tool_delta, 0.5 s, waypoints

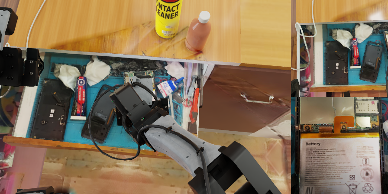R -10 796 240, -4 87 49, 100 -1 8, 95. L -261 517 247, 6 89 46, 99 -1 -10, 98. Camera 823, 0 95 32, 100 0 0

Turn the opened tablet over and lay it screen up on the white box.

R517500466505498504459 L492514524486498487500
